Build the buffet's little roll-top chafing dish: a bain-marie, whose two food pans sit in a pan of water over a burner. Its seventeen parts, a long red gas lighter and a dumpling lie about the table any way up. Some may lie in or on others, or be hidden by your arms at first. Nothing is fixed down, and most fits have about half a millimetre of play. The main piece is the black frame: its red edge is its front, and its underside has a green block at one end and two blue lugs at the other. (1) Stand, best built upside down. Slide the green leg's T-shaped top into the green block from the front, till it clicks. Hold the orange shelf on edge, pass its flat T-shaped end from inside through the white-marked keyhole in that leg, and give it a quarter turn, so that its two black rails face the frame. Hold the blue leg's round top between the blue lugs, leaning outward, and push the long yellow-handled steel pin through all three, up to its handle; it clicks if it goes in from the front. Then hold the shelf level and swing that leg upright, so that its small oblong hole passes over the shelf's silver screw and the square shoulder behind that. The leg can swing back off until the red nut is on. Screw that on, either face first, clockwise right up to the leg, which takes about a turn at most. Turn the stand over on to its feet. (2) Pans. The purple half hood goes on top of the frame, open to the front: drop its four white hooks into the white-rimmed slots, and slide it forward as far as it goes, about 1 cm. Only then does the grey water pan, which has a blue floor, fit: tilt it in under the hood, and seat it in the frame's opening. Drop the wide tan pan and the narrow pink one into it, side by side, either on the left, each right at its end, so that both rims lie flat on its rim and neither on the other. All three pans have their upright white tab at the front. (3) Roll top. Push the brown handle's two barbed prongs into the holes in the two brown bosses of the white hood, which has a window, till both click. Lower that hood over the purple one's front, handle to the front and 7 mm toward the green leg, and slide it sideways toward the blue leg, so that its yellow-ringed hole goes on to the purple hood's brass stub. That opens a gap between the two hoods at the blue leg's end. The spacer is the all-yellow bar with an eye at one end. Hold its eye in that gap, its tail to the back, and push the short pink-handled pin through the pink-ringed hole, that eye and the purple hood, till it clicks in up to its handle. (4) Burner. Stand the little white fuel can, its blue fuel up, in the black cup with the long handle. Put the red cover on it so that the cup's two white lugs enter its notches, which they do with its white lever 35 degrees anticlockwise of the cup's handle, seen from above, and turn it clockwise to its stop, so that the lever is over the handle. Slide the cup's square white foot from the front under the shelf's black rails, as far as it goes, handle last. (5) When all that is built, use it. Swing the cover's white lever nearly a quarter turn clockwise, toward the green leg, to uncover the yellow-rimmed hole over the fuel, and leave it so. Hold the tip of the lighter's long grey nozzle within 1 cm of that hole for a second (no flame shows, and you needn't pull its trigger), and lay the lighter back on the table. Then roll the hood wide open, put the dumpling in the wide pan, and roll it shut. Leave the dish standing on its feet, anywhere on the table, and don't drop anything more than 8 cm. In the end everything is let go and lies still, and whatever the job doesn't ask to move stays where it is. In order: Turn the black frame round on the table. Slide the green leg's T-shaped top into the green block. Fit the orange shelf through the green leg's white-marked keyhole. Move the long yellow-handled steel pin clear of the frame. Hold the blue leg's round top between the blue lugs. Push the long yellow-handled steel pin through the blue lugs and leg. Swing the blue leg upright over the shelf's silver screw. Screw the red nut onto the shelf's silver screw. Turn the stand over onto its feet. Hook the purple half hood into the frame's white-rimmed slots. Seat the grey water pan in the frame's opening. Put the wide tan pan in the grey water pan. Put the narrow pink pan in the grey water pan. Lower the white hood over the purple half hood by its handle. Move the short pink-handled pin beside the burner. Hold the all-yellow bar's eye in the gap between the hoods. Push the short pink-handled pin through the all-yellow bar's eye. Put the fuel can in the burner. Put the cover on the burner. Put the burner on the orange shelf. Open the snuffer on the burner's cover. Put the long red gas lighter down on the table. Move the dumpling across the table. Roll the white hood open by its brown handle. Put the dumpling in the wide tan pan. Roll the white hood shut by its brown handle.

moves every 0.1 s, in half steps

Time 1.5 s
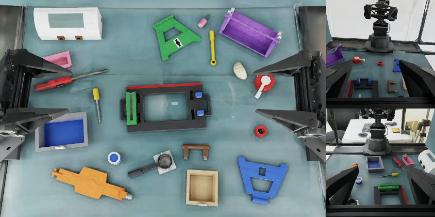C576 R538621287400497503503497600065 L456619287600500502502496400066

L516520509503496517477
L531540519504494532477
L545548527505492542488
L549542532506492543500
